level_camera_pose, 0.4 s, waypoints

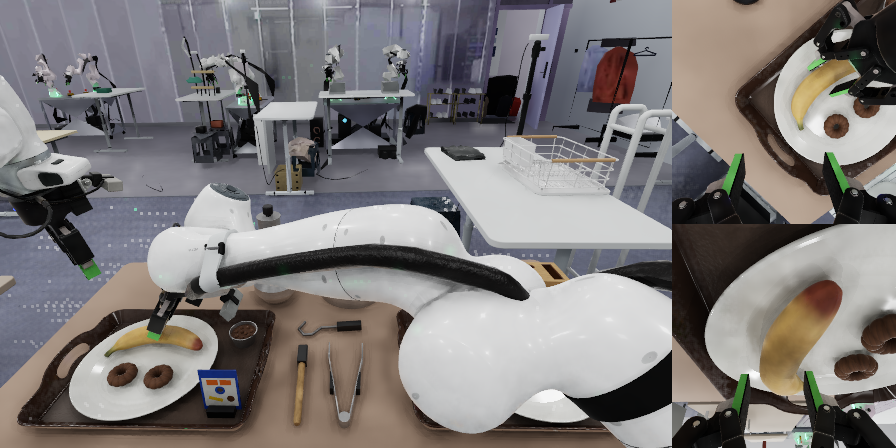R -368 500 581, -50 87 2, 1 2 -100, 54. L -472 356 574, 12 98 13, 75 -1 -66, 74. Camera 555, -1 43 90, 100 2 0
R408625395450587502501502400054 L382589393512598513575499434074

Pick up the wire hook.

R422602392449585507530526408054 L384589394512598512577498437074
